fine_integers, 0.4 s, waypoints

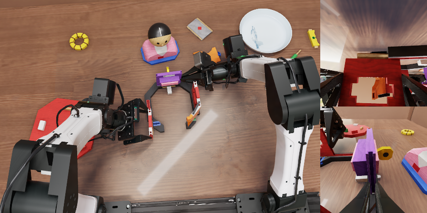R 403 -33 45, 0 97 -26, 100 0 0, 9. L 252 91 50, 3 -70 -71, 100 0 4, 80. Camera 30 52 850, 33 0 -94, -6 -100 -2
40310,-3265,4522,-14040,-14000,-10734,905,25154,9096,5031,17662,17355,-6881,7973

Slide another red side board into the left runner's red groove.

40278,-3281,4520,-14041,-13997,-10731,0,25427,9141,5026,16923,17820,-6381,3959
